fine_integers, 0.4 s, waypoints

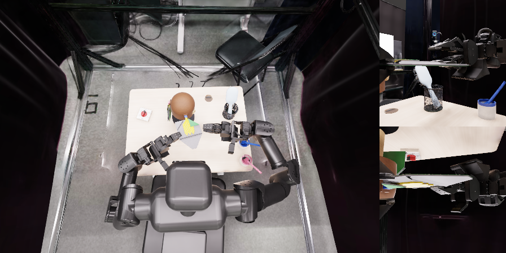R 385 -109 222, 17 98 -11, 3 11 99, 24. L 358 37 200, 51 -86 1, 1 0 -100, 2. Camera 25 1 1270, 33 -2 -94, -4 -100 1
38464,-10880,22151,1997,22579,20189,2360,35795,3668,20013,-5179,19143,-19215,208

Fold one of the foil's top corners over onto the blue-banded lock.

39359,-9604,20104,863,21802,21764,2400,35853,3695,20020,-5153,19122,-19180,0
